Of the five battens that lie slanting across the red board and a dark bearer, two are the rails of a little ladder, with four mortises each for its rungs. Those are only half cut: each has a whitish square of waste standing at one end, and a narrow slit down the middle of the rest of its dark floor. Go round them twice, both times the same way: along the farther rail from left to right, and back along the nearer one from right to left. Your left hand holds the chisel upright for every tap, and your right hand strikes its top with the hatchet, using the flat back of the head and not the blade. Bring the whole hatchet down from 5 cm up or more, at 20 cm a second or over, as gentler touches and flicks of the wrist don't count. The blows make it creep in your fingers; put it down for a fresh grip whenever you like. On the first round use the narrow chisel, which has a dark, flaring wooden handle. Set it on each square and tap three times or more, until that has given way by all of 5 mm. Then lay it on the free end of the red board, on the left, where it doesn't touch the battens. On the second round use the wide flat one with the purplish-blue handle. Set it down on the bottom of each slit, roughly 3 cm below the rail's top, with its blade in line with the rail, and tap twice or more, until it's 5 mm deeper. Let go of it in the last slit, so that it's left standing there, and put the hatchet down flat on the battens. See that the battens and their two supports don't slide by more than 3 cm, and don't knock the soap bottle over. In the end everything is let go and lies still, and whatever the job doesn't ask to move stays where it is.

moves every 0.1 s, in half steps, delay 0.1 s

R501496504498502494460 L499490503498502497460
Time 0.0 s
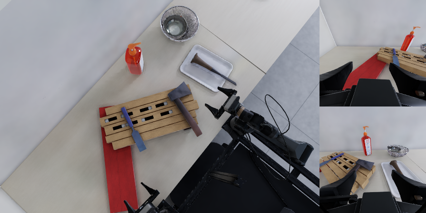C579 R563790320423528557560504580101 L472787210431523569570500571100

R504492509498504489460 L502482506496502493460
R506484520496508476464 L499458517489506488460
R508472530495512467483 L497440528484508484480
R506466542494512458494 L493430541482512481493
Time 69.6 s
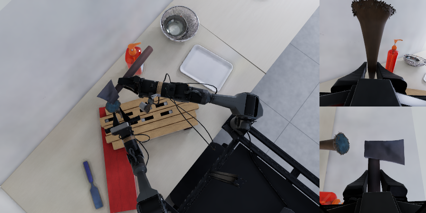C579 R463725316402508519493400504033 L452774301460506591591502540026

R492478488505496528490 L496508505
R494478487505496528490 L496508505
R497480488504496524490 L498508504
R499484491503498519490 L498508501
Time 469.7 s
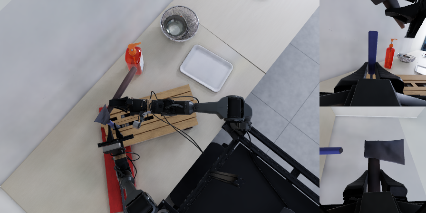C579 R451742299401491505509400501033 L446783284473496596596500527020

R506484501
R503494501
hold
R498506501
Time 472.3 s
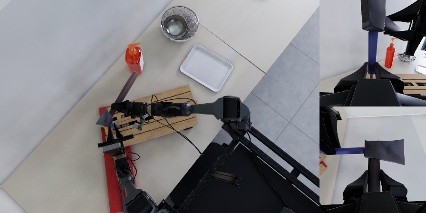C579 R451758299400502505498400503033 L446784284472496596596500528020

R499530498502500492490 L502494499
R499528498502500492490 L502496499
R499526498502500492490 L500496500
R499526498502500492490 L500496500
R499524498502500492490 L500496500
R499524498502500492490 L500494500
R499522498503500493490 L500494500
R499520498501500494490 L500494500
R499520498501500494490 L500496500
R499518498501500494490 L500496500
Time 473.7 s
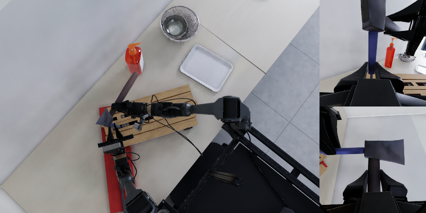C579 R451758299400502506498400503033 L446784284472497596596500528020

R499514498 L502496499
R499512498 L500496500
R499510498 L500496500
R500510500 L500496500
R500510500 L500496500
R499510498 L502496499
R500508500 L502496499
R500508500 L500496500
R500508500 L503496501
R500508500 L503496501
R500508500 L502496499
R500506500 L500496500
R500506500 L500496500
R500506500 L503496501
R500506500 L503496501
R500478500501500504490 L500500500
R500448500502500511490 L500506500
R503422501501500516490 L500506500
R504400499502500521490 L502504499
R507386500502500525490 L503504501
R509374499501500531490 L503504501
R510372501500500532490 L503504501
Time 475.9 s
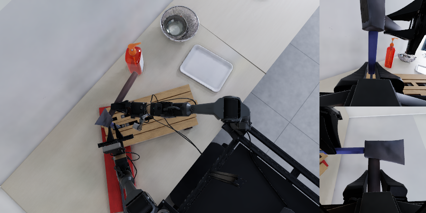C579 R450758299400505505495400502033 L446784284472497596596499528020

R513364501499500534490 L503504501
R514358500498500537490 L503504501
R517352501498500540490 L503504501
R517354501496500541490
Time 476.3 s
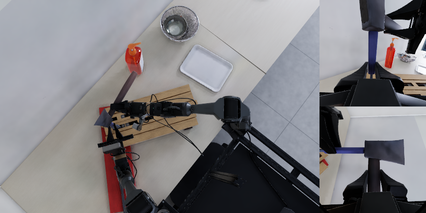C579 R450757298400506505494400500033 L446784284472497596596499528020

R517354501495500539490
R517354501495500539490
R517356501495500539490
R517356501493500541490
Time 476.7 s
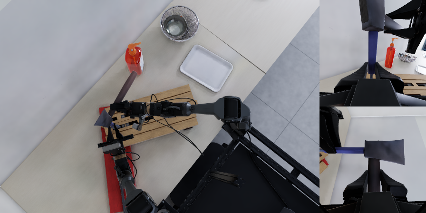C579 R450757298400507505493400499033 L446784284472497596596499528020

R517356501493500541490
R518356502493500541490
R518356502495500542490
R518358502493500543490
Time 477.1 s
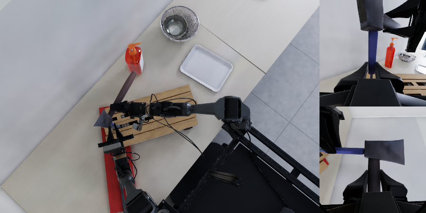C579 R450757298400508505492400498033 L446784284472497596596500528020

R521352505491500544490
R520354508490500546490
R521356510488502544490
R521356513488502544490
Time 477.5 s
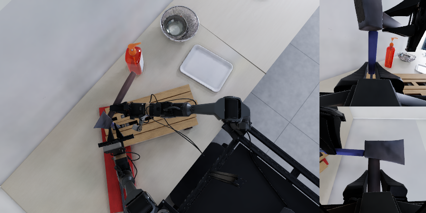C579 R450757297400508504491400495033 L446784284472497596596501528020

R521356513487502545490
R521356513487502545490
R521356513487502545490
R521362510490502543490 L499498498
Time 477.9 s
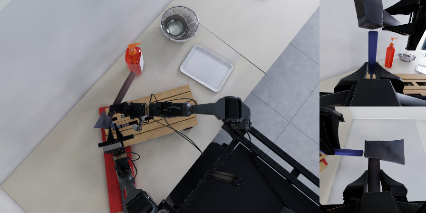C579 R450754297400507503493400496033 L446784284472496596596501528020

R517388508491502537490
R513428508495502528490
R504466507497500517490
R500488507498500511490
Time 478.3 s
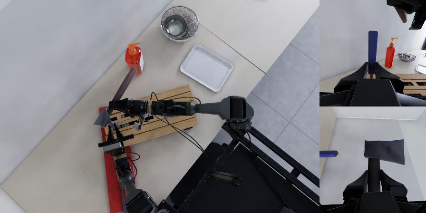C579 R452739297400493504507400500033 L446784284472496596596501528020

R499494506498500508490
R499494506499502510490
R500494507501502509490
R499498506
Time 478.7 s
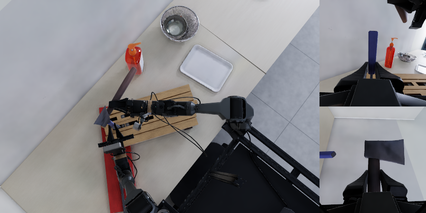C579 R452738297401490504510400501033 L446784284472496596596500528020

R499502506
R499506503
R498506501
R500504500
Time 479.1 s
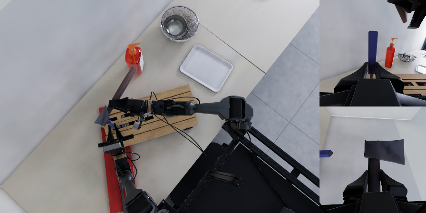C579 R452737298401488504512401500033 L446784284472496596596500528020

hold
hold
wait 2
R493552500499500488490
R483652499497500466490
